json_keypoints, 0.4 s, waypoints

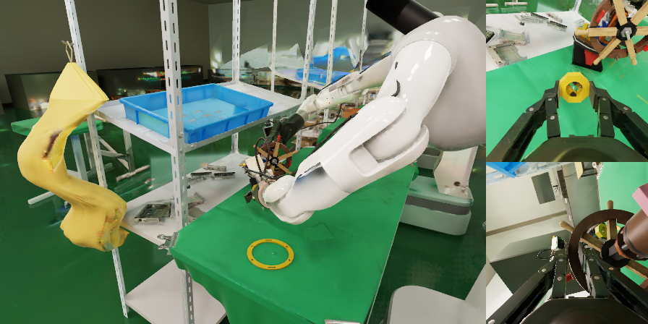R 431 70 235, 8 98 -20, -22 -18 -96, 16. L 390 220 125, 53 -74 -40, -68 -66 31, 42. Camera 2 988 551, 47 -81 -35, -86 -51 0
{"right": {"points": [421.0, -47.5, 258.7, 434.6, 72.9, 252.1, 426.6, 66.6, 217.7]}, "left": {"points": [326.1, 309.3, 172.9, 369.0, 199.6, 134.5, 411.3, 240.3, 115.1]}}

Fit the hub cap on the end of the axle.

{"right": {"points": [421.3, -47.6, 258.9, 433.1, 71.4, 244.8, 428.6, 67.9, 225.6]}, "left": {"points": [303.2, 226.4, 167.9, 357.7, 116.6, 168.7, 396.1, 146.8, 160.9]}}
